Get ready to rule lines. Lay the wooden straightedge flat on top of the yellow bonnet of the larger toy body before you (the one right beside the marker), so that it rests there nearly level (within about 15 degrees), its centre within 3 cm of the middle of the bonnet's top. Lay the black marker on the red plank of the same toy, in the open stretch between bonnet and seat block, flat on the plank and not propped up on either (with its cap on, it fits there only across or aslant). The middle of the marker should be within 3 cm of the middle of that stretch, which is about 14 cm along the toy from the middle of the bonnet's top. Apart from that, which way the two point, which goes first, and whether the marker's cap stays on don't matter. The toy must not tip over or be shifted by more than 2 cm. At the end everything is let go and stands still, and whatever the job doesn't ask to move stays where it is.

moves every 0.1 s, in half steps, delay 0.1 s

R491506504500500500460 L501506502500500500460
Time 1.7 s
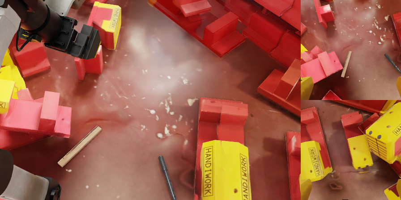C555 R598635317518589541593499462094 L462634377520587545592499462094

R481510506500500500460 L501514502500500500460
R456522514500498500471 L504530505498500501469
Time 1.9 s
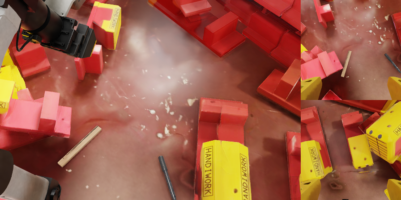C555 R597637317517590540593499463064 L462635378520587545592499462064

R439526520504498498489 L505542507498502501487
R412540527503496497494 L509558505494504502494
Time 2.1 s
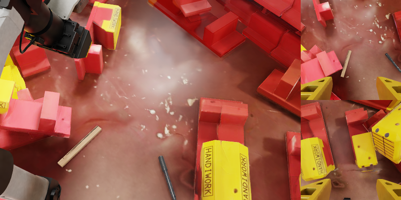C555 R593640319515591540594500466047 L462638379519588544592498462046

R395552529501496497500 L510572504493506505500
R384566534497492499500 L511590506484510509500
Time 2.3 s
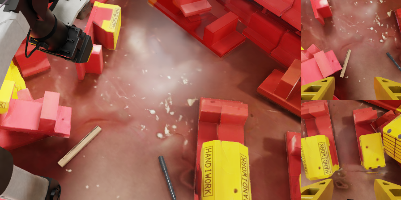C555 R584644322513591540596499472044 L462644379519589541592498461043

R382572535496492500500 L511604506477514513500
R383578537494490500500 L512618513473516518500
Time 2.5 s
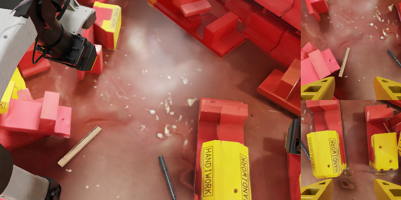C555 R573650325509591539598499479044 L463652380519591536592497460043

R384582538494490500500 L512628513470520521500
R387592541491488499500 L507628512468520522500
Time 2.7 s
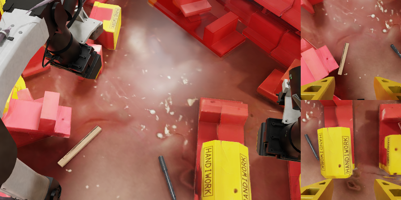C555 R561657328506592538599500486044 L464662381516595527590497457043

R387596540491486499500 L505626513469522524500
R388600539493484499500 L505626511470522523500
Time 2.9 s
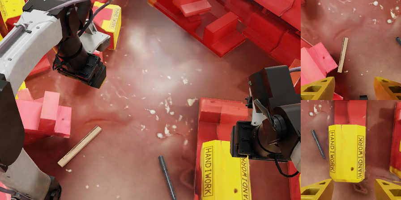C555 R551665331503593536600500493044 L465673382511598517588498453043

R390604538492482497500 L505626511470522523500
R395610534490480497500 L501626508471522525500
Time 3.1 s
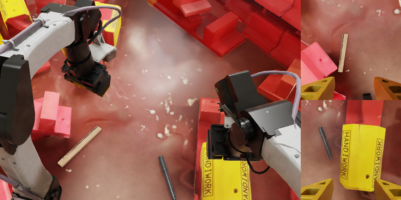C555 R540674335500594534600500500044 L466684383506600507586498449043

R400616534490480497500 L499628509471522525500
R407624531490478497500 L497626508472522527500
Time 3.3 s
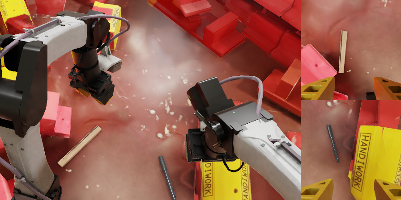C555 R531684338498595531600500507044 L466696383500600497584498446043

R408630529490476497500 L496622510472522527500
R420638522490476497500 L497608520480520521500
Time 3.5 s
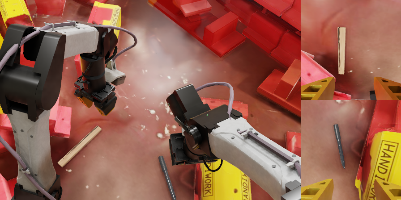C555 R523695341497596529599499513044 L465708382493599486582498442043

R428640520490476497500 L499596529492516516500
R448628517494480500500 L498580527497512510500
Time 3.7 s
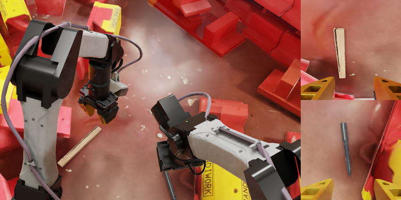C555 R518704343497596526599499517044 L465716381488597480580498440043

R463618515496484502500 L498570522499510507500
R477590513501488502500 L499556520502508504500
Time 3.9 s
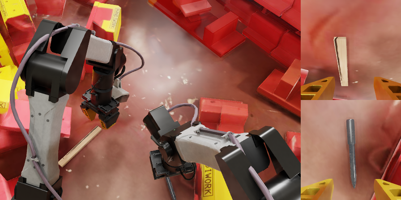C555 R513719344496597523597499523044 L464725382484596478578499438043

R489580505500492500500 L499548518503508503500
R495558498500494500500 L500532515503506501500
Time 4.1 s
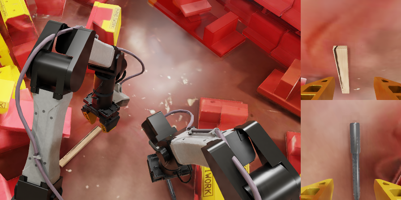C555 R512727345495597523597499524044 L464730383483596478578500437043

R500544494 L498524512503506501500
R500524494 L499514509
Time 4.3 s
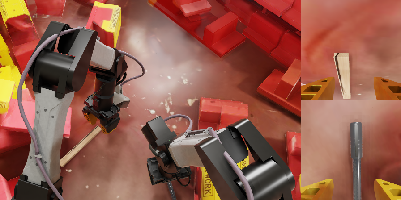C555 R512731345495597523597499525044 L464732383482596478577500437043

R497512499 L499508509
R496508500 L498506505
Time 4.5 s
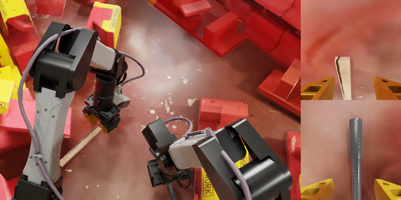C555 R512733345495597523597499525044 L464733384482596479577500437043

R496508500 L497506503
R496508500 L497506503
R496506500 L499506503
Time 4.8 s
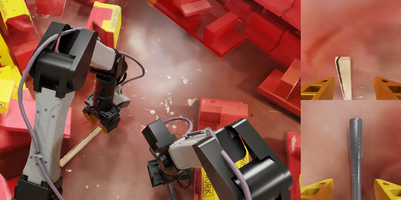C555 R512733345495597523597499525044 L464733384482596479577501436043

R497506499 L499504503
R497504499
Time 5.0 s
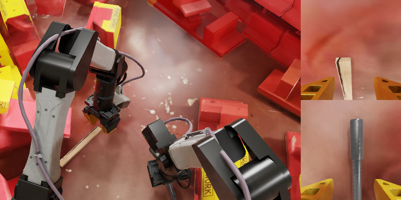C555 R512733345495597523597499526044 L464734384482596479577501436043

hold
L502500504
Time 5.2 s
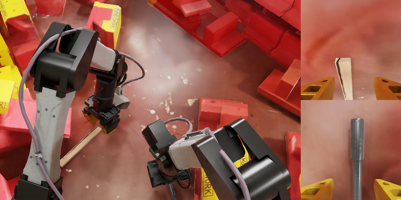C555 R512734345495597523596499526044 L463734384481596479576501435043

L502500504
L502500504
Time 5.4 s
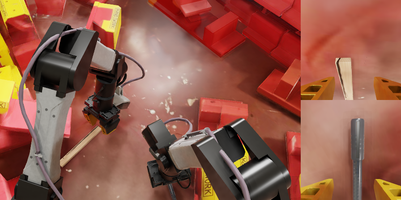C555 R512734345495597523596499527044 L463734384481596479576501435043

hold
hold
L502498504
L502498504
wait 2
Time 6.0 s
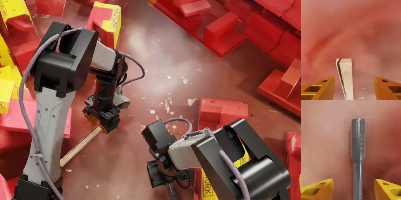C555 R512734345495597523596499527044 L463734384481596480576501435043

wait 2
R504502498 L494500500
R507504497 L485500500
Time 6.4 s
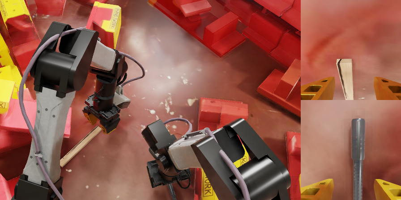C555 R512734345495597523596499527044 L464734385481596480576501435043

R511514495 L478510498498498501500
R512520497 L471520497
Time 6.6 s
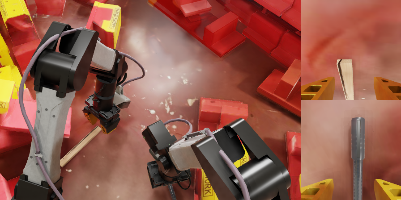C555 R512734345494597523596499527044 L463734385482596480576501435043

R510524498 L474530493
R510522498 L480534489
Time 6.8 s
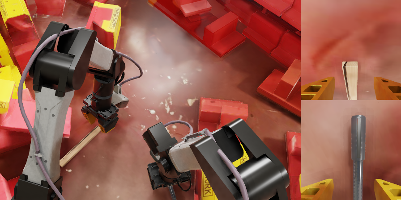C555 R512736344494597524596499527044 L462735386482597481576501435043

R508516499 L489528483
R507512501 L491522484
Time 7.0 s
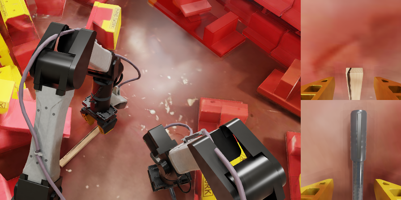C555 R513738344495597523596499527044 L461738386482596481576501435043

R505506502 L491514484
R505504502 L492508486
